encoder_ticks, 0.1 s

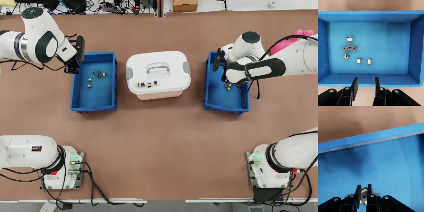R joints 8 7 15 -144 -4 152 -44, 431 -341 79, 2 -1 -100, 95 -32 2, 15. L joints 0 -16 -12 -146 -4 130 77, 418 439 212, -1 0 -100, -100 -6 1, 34. Camera -87 23 1040, 35 0 -94, 0 -100 -1
2134,2126,2222,407,2002,3782,1548,15,2043,1864,1906,386,2006,3532,2927,34

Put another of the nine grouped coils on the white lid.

2166,2042,2276,462,2056,3637,1526,0,2043,1864,1906,386,2006,3532,2927,33
